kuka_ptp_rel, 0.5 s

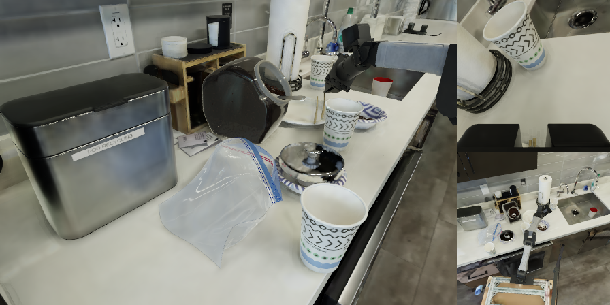R joints -11 147 138 -24 12 40, 664 -142 57, 76 -37 -53, -63 -63 -45, 2. Camera 1 567 384, 75 -39 -53, -46 -89 1

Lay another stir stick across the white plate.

PTP_REL {A1 0.27, A2 1.31, A3 0.86, A4 -0.52, A5 0.92, A6 -0.58}
GRIP(0.5)
